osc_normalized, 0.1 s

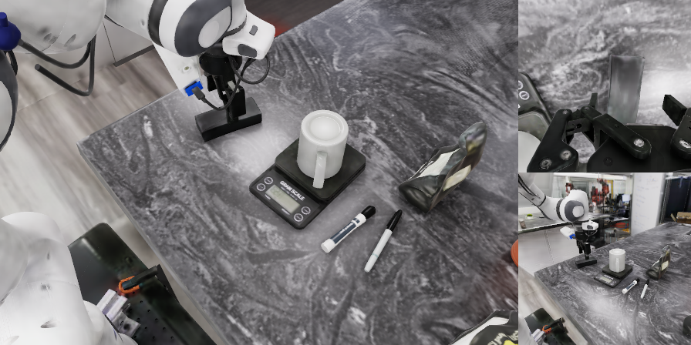R 449 176 56, -1 4 -100, 29 96 3, 87. Camera 45 -351 779, 39 42 -82, 72 -69 0

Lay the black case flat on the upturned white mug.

[0.003, 0.002, -0.017, 0.003, -0.004, -0.004, -0.99]
